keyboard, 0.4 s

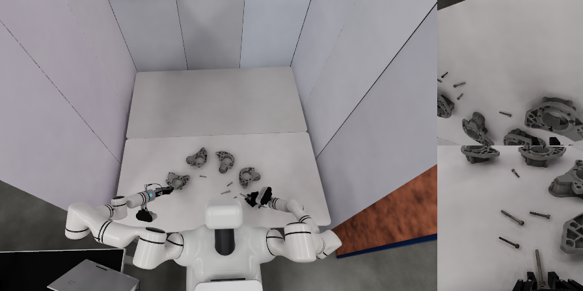R 154 1368 416, -60 71 37, 53 0 85, 21. L -267 1243 427, 46 74 49, -89 40 23, 19. Camera 1386, -1 88 48, 100 1 0

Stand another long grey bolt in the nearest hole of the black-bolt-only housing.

R> f4 x6
